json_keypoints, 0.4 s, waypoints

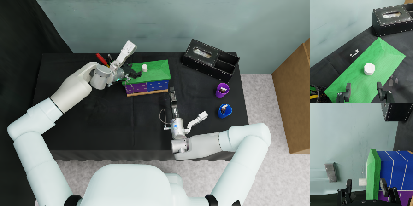R 490 -119 190, 99 13 0, 0 1 -100, 59. L 596 57 234, 55 -43 -71, -61 -79 1, 54. Camera 46 -43 1177, 37 0 -93, 0 -100 -1
{"right": {"points": [371.3, -134.1, 189.6, 490.2, -119.3, 229.8, 490.5, -118.8, 150.6]}, "left": {"points": [529.6, 108.8, 319.7, 572.8, 27.3, 234.3, 618.4, 86.2, 233.7]}}

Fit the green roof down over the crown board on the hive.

{"right": {"points": [371.4, -134.0, 189.6, 490.3, -119.4, 230.3, 490.6, -118.9, 150.0]}, "left": {"points": [527.8, 190.5, 351.0, 570.5, 107.5, 265.5, 619.5, 171.1, 266.0]}}
